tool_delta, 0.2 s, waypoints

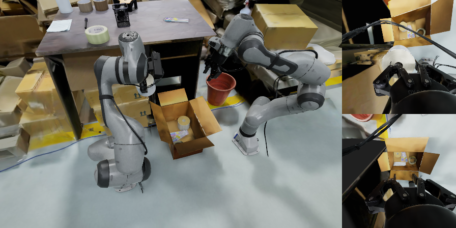R 204 612 807, -31 95 6, 23 14 -96, 58. L -138 600 696, 3 95 32, 13 31 -94, 46. Camera 1195, 0 76 65, 100 0 0

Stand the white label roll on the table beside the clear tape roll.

R493509564500510493501 L468484438510504508460
